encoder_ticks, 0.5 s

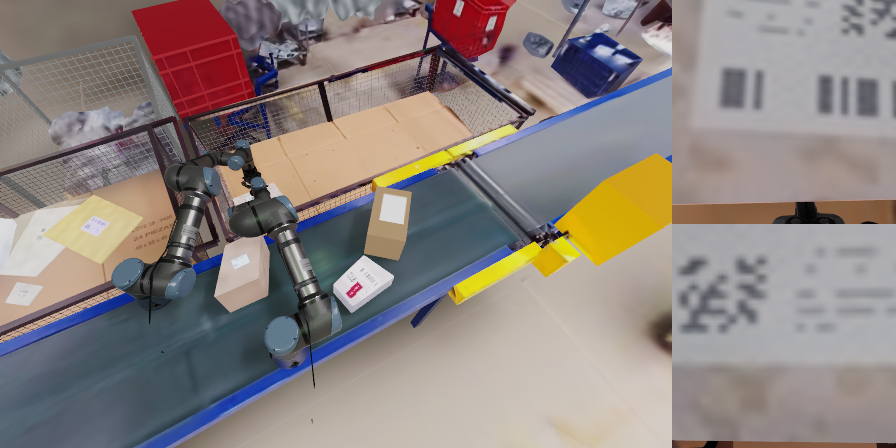R joints -44 -165 -60 -41 92 -2, 651 188 131, 3 7 -100, 74 -67 -2, 88. L joints -76 -168 -45 -73 86 142, 779 335 141, -26 -14 -96, -77 63 12, 0. Camera -150 -550 1628, 50 19 -85, 35 -94 0
1549,175,1365,1577,3092,2026,88,1179,133,1534,1219,3026,3664,0

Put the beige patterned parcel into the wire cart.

1548,191,1334,1603,3093,2025,88,1183,130,1549,1203,3022,3674,49
